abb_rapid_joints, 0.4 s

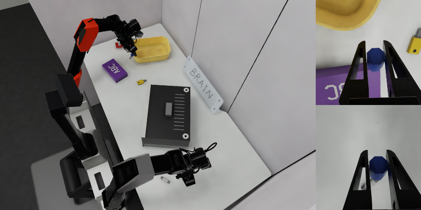R joints -11 106 -82 47 4 4, 346 -391 115, 34 5 -94, -16 -98 -11, 18. L joints 6 120 -108 61 -6 -10, 404 350 120, 30 -10 -95, 19 -97 16, 18. Camera 107 -571 1157, 23 45 -86, 90 -45 0
T_ROB_R: MoveAbsJ [-10.7,106.3,-82.3,46.8,3.9,4.2], vmax, fine, tool0;
T_ROB_R: g_MoveTo 17.5;
T_ROB_L: MoveAbsJ [5.7,120.0,-107.5,61.1,-6.3,-10.3], vmax, fine, tool0;
T_ROB_L: g_MoveTo 17.7;

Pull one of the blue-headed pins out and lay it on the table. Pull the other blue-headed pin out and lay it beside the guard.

T_ROB_R: MoveAbsJ [-13.0,112.3,-88.2,54.2,3.1,4.1], vmax, fine, tool0;
T_ROB_R: g_MoveTo 0.0;
T_ROB_L: MoveAbsJ [12.8,123.6,-110.0,66.8,-6.6,-7.7], vmax, fine, tool0;
T_ROB_L: g_MoveTo 0.0;
